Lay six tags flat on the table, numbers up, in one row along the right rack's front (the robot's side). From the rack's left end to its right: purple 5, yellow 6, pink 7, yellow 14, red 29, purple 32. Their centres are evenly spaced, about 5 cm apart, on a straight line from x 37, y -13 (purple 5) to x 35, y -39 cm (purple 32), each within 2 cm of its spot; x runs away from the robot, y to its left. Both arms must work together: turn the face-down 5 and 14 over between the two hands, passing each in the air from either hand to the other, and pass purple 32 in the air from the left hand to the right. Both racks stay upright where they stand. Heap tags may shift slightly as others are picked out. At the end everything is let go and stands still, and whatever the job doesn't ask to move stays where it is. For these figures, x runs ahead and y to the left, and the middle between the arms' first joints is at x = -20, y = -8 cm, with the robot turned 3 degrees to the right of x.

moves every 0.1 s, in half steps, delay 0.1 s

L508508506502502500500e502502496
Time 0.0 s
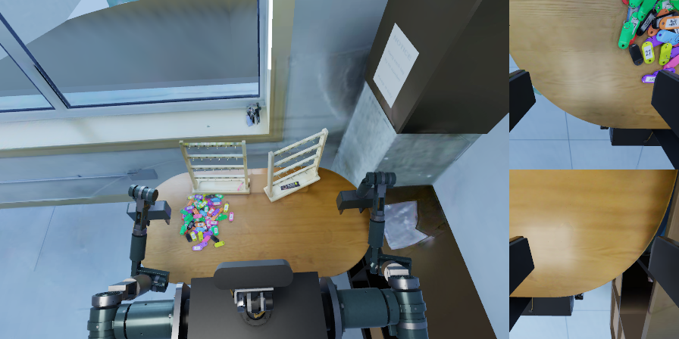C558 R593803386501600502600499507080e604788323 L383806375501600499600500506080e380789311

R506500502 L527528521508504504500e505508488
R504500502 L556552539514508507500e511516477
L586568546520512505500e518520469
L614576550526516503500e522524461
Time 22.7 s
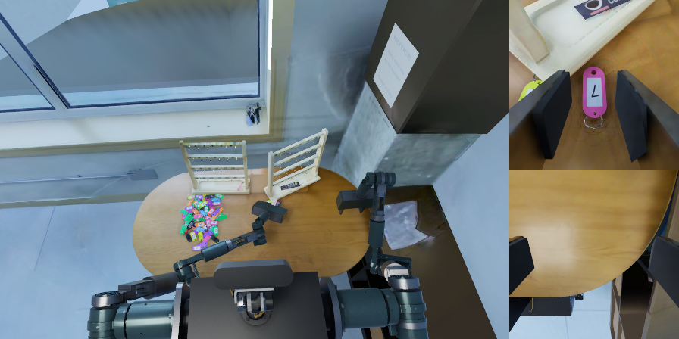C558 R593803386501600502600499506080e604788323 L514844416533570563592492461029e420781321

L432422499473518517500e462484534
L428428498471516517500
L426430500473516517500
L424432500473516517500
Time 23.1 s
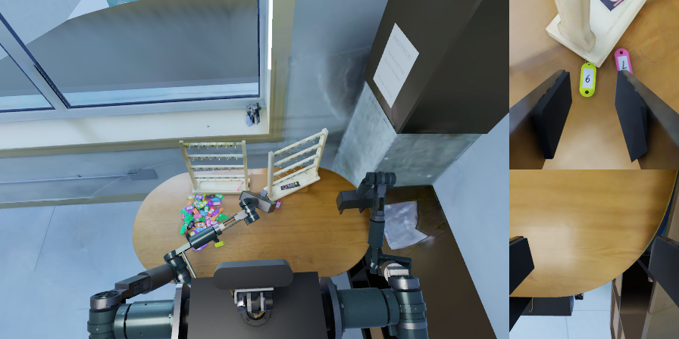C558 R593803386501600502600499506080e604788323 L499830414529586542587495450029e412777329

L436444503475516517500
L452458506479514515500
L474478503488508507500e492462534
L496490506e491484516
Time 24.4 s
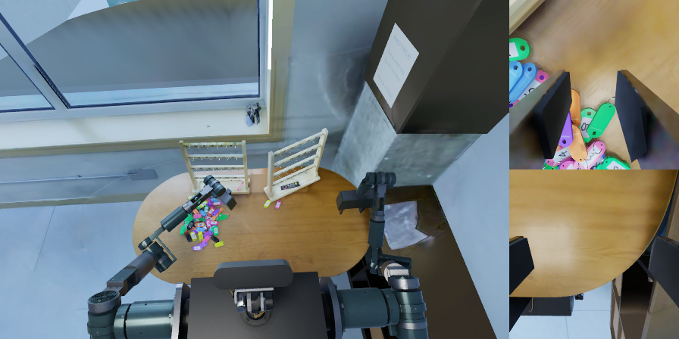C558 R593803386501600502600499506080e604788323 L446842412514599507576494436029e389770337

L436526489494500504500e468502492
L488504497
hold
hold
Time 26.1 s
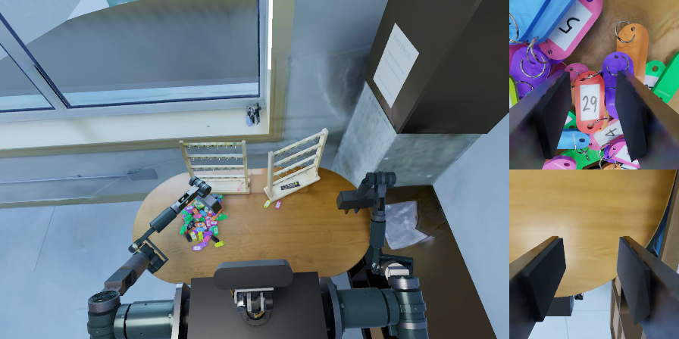C558 R593803386501600502600499506035e606787323 L434849410513599501575490435029e381771336

L500506500
L500504500
L500504500
Re516496501 L500506500
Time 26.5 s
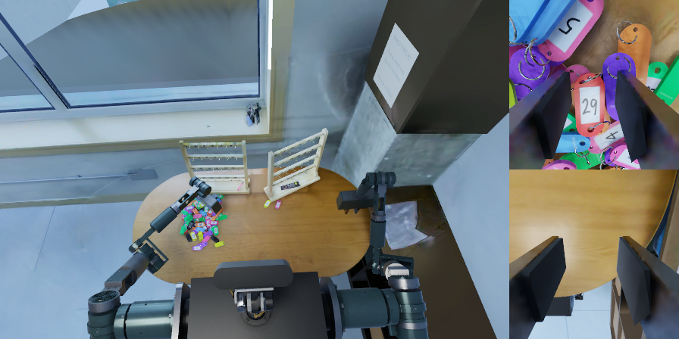C558 R593804386501600502600499506035e607787323 L434850411514599501575490435029e381771336

Re518496501 L500504500
L500504500
L498506500
L500500500
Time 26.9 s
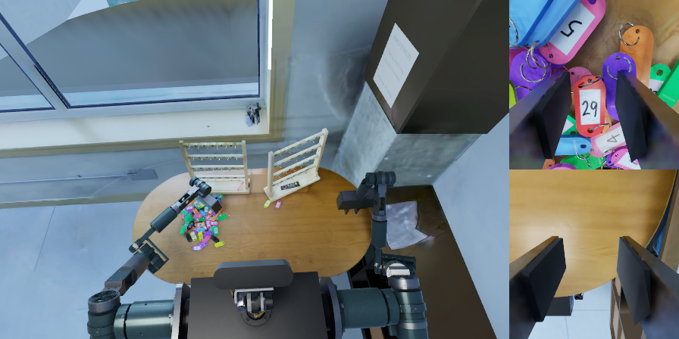C558 R593804386501600502600499506035e608787323 L434850411514599501575490435029e381771336

L500500500
hold
hold
hold
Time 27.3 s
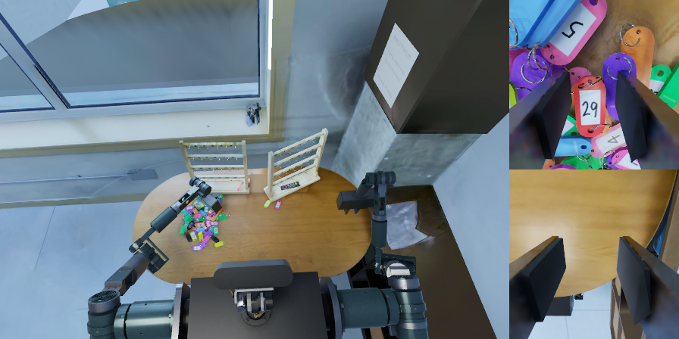C558 R593804386501600502600499506035e608787323 L434850411514599501575490435029e381770336

hold
R488504503502498500500e494502500
R453514514506492500500e478506499
R407524525510486500500e456510498
R362528529516480503500e438512495
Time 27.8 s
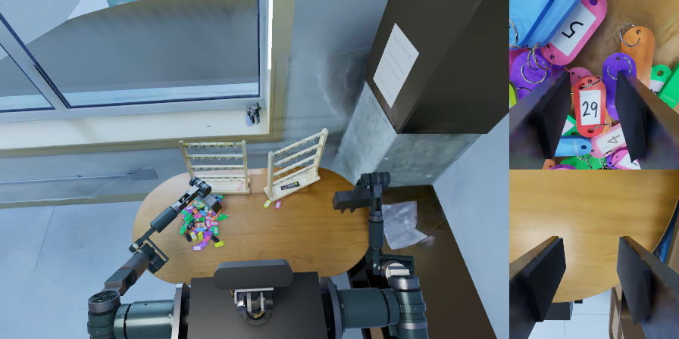C558 R587806389501600505600498510035e605788322 L434850411514599501575490435029e381770336

R326522527522474505500e426512492
R297510522528468507500e416510490
R277492511531466512500e414506490
R278474497531468514500e418500490
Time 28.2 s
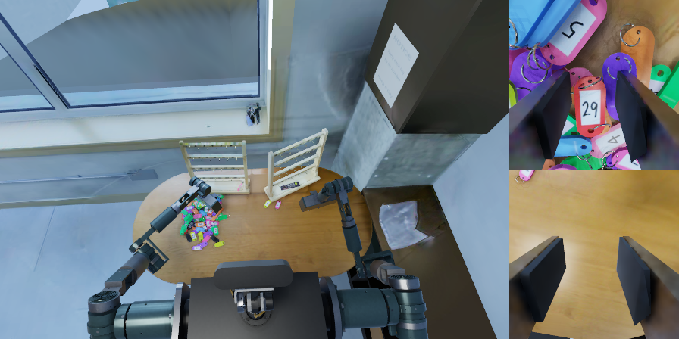C558 R548809395494597524596499529035e590790321 L434850411514599501575490435029e381770336

R285460481531468516500e422496488
R319454473527472515500e438496489
R363458471521480513500e454494492
R415472478512488509500e470496495
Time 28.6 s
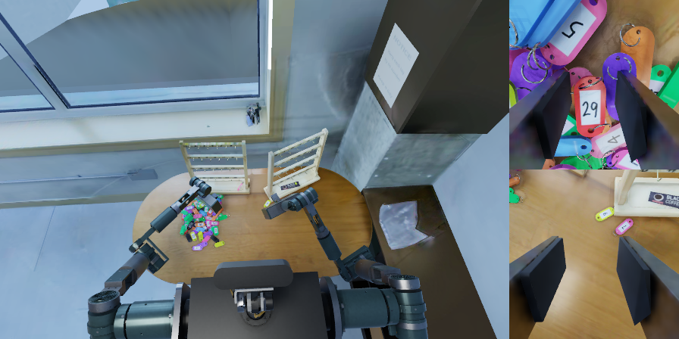C558 R507801392477588541588500548035e576789318 L434850411514599501575490435029e381770336

R468490490504494502500e488498499
R494498500
hold
hold
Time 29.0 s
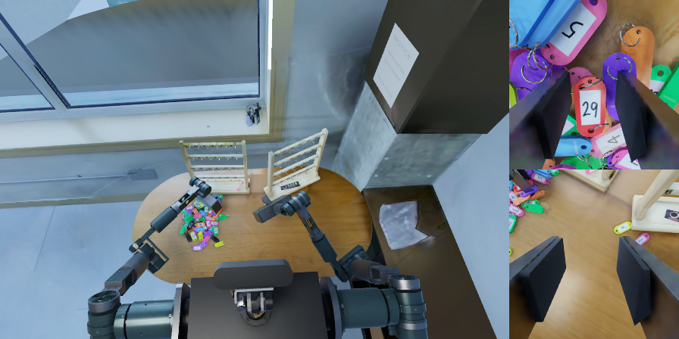C558 R499798390473586543586501552035e572789318 L434850411514599501575490435029e381770336

hold
L500502500500500500487
L500502500500500500487
L498502498500500500495
hold
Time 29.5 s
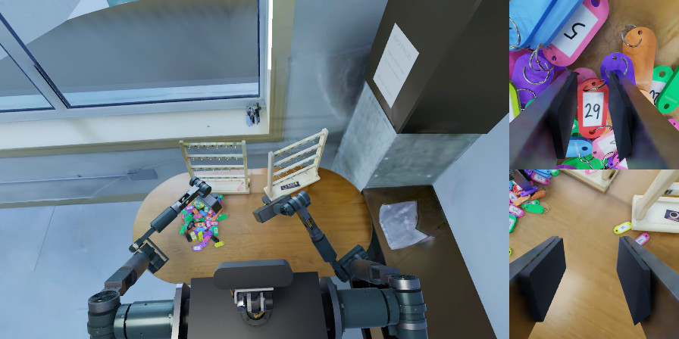C558 R499798390473586543586501552035e572789318 L434850411514599502575491434020e382771336

hold
hold
L506486498500498500507
L514472497498496500500
L534456496496480500500
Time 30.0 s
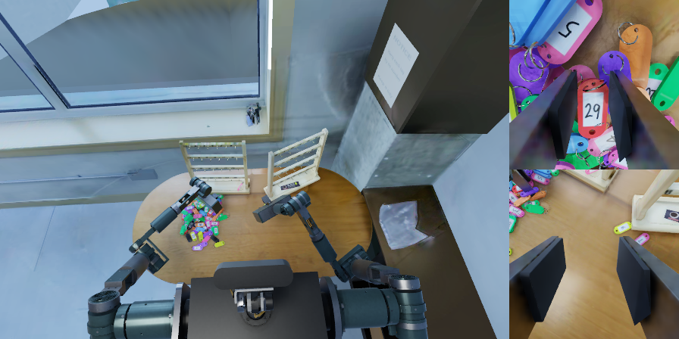C558 R499798390473586543586501552035e572789318 L434849410514599501575490435020e382771336

L550446492494466502500
L563444491494466500500
L565448491494466500500
L565450491492466500500
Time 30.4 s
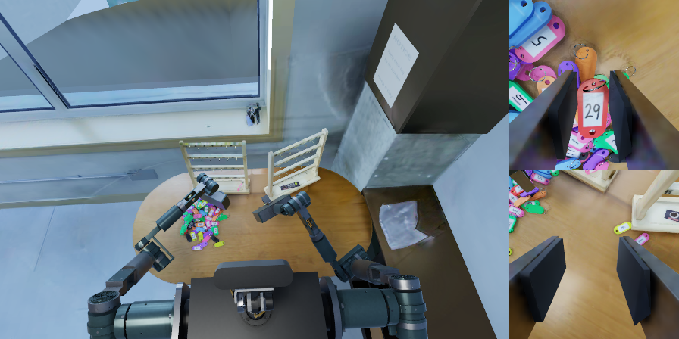C558 R499798390473586543586501552035e572789318 L445839408513599499588488455020e388770338

L567450489492464500500
L567450489494464502500
L567452489494466502500
L569452489494466500500e537470520
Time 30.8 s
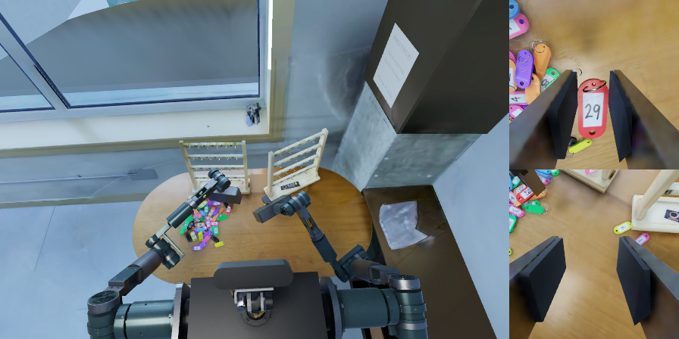C558 R499798390473586543586501552035e572789318 L459828405513599496597487482020e398767340

L569452489494464500500e533466522
L565454491494466502500
L569454489492466500500
L569454487492464500500
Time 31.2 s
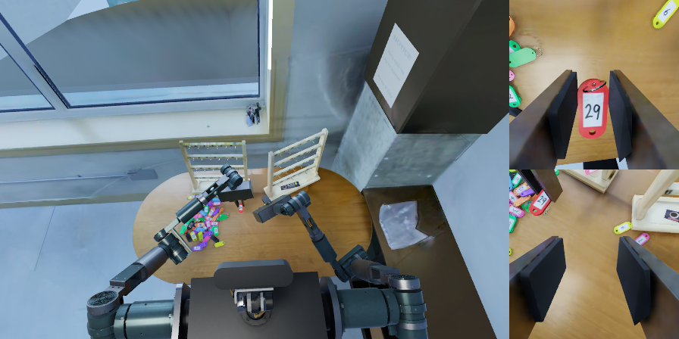C558 R499798390473586543586501552035e572789318 L473819403514599494599487509020e407761343

L569452487494464502500e535456520
L571454487494466500500e531446524
L564454493494466502500
L554462493494468502500
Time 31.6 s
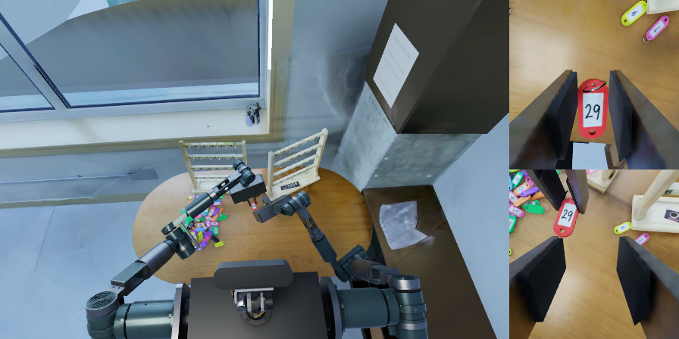C558 R499798390473586543586501552035e572789318 L487810400515599493592489537020e416753346

L544470492494470500500
L522486497496484500500e501472512
L502494502
hold
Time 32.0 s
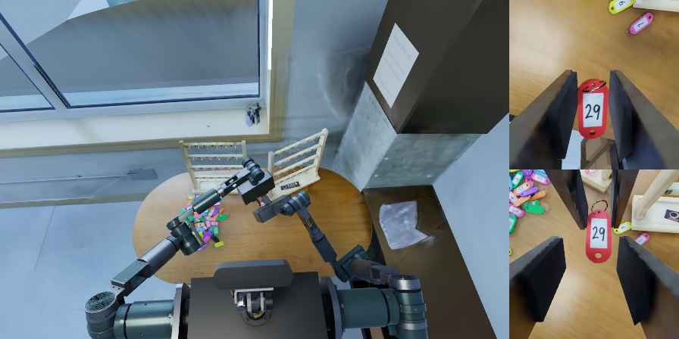C558 R499798390473586543586501552035e572789318 L495805398516598491585491552020e421746348

hold
hold
hold
R500506504500502500506
R500512508498504500506
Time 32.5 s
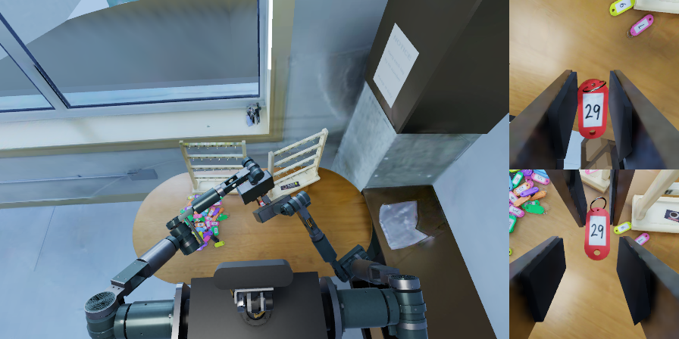C558 R499798390473586544586501551036e573789318 L495805398516598491585491552020e421746348

R502516510
R500516510500504500500e515496515
R498516510e517494517 Le490488509
R498516510 Le488488509
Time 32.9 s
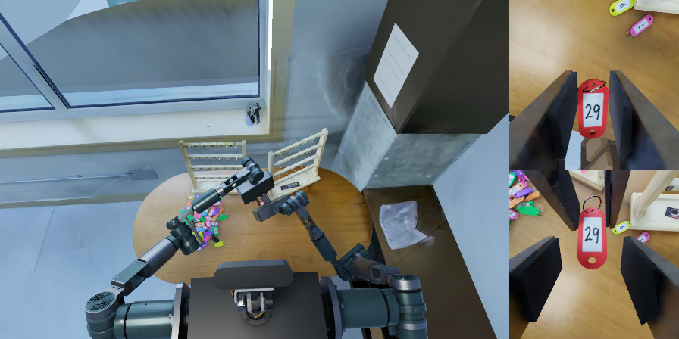C558 R499801392474586544587501549040e574788319 L495805398516598491585491552020e421746348

R498512506498500498491 L496500504
R498510504498500500491
R498504502500500500479
R500502500500500500481e508498506
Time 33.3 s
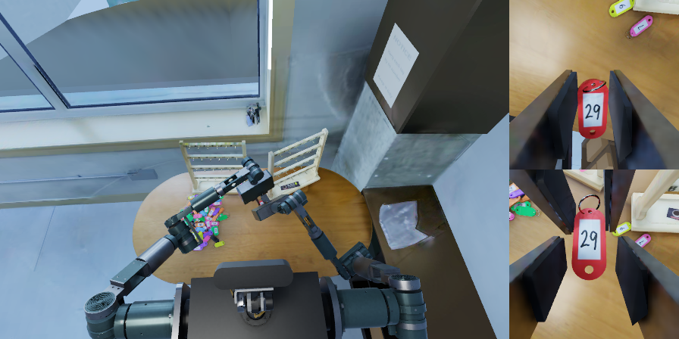C558 R498803394475586544587501549027e574788320 L495804399516598492585491552020e419745349

R500500500500500500493e508498506
R502500500500500500495
R500500500500500500495
R500500500500500500495
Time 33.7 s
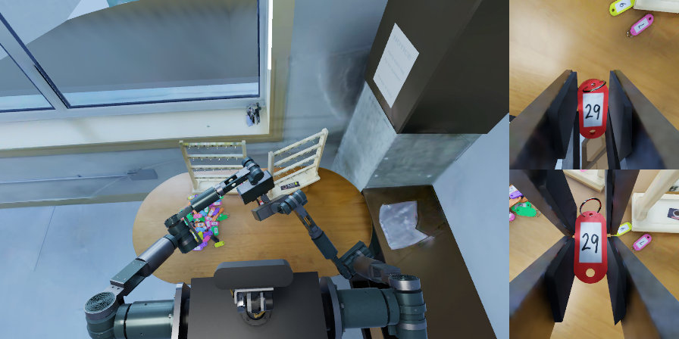C558 R498804394475586544587501549020e575788320 L495805398516598491585491552020e419745349

R500500500500500500505 L500500500500500500514
L502500500500500500509
hold
hold
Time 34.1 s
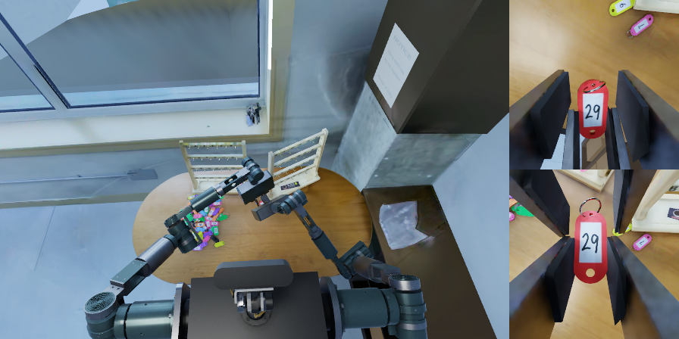C558 R498804394475586544587501549020e575788320 L495805398516598491585491552030e419744349

hold
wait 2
R504494492 L496492506
R509486484 L491484514
R513480479500504500500 L489478521502502500500
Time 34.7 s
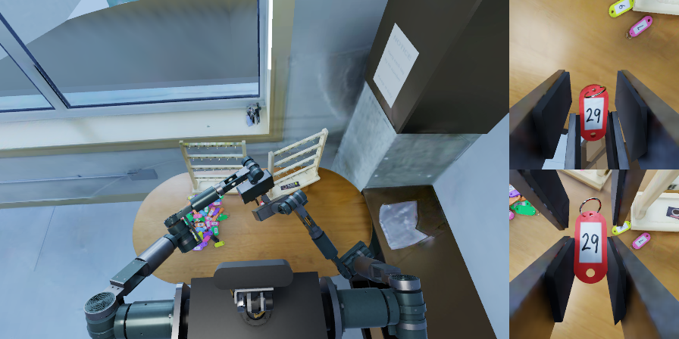C558 R499803393475586544587500549020e575788320 L494804399516598492585491552029e419744350

R515478473500506500500 L487474523502506498500
R513480475500520500500e498498502 L481476513504520496506
R511484481500536500500e486494505 L478480503506534494506
R509482480500538500500 L476484501506538494500
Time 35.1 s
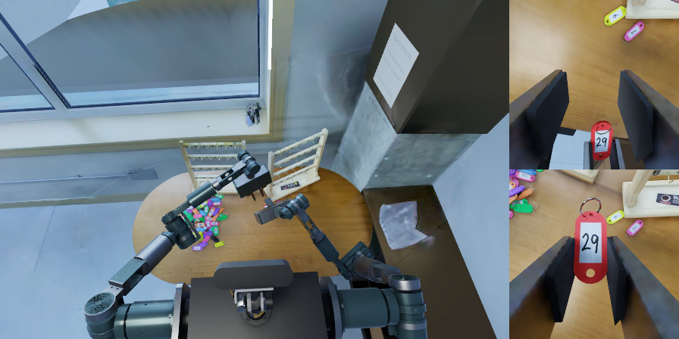C558 R503799387481587546593500538020e575788320 L491798403517598492590488542034e417741351

R509482478498536502500 L476484501506536494500
R507482478498536502500 L478484499508536494500
R507484478498538500500e473484515 L476484499508538494500
R507482478498538500500e479480521 L476486501506538494500
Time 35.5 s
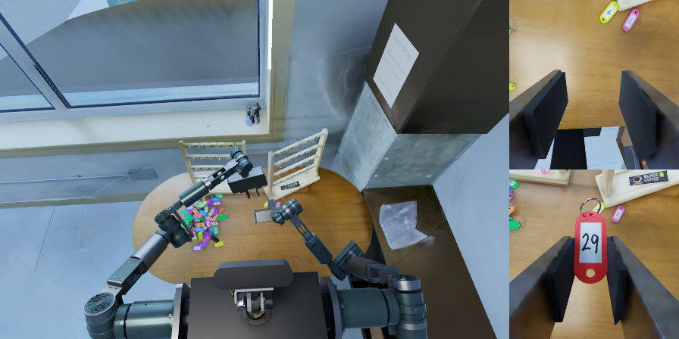C558 R506796383495588548600501509020e568787319 L486795402519598492597482514035e410742352

R511480485500536500500 L476486501506536494500
R509482480500536500500 L476484499508536494500
R509484478498538500500 L476484499508536494500
R501490488498522500500e489484517 L486490501504520498500
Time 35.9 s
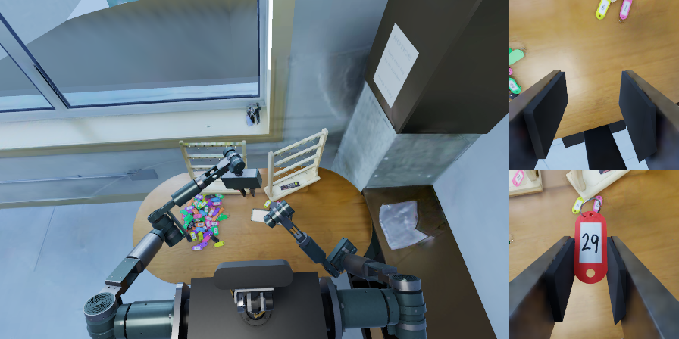C558 R509792379509588547598500480020e563784321 L482792402521597492596478485035e405742353

R496496498e507490520 L496498502
R502498504
R500500500
hold
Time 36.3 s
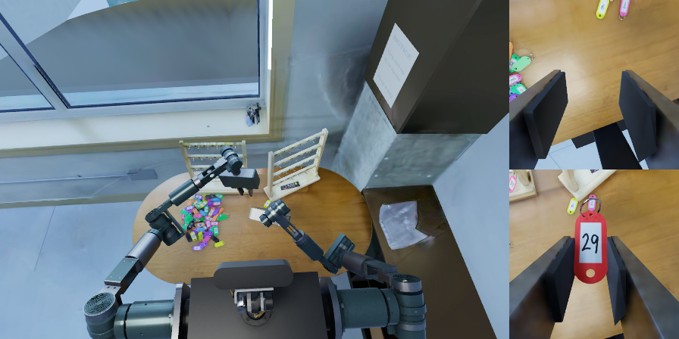C558 R508791378512588546597500474020e561782324 L480791402521598492595478479035e403742354

R502506508e506502500
R507530530e516506501
R517560557500504498500e528510499
R532588578500506498500e538514500
R548610590498508498500e546514500
